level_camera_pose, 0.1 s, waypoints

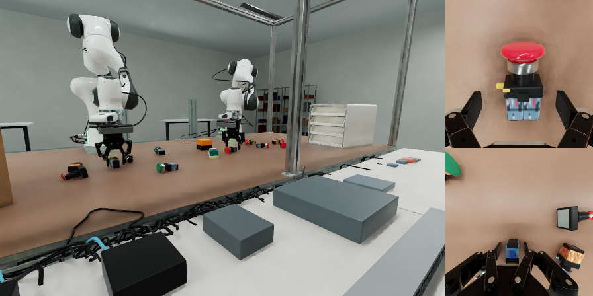R -453 227 898, 1 100 0, -81 1 -58, 59. L 64 226 1268, 0 100 0, -80 0 60, 83. Camera 245, 0 17 99, 100 -1 0
R387557475501600500419501442059 L516557567500600500420500560083

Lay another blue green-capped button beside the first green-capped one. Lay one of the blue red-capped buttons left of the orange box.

R386556475500600500418501442058 L516556568500600500420500560084
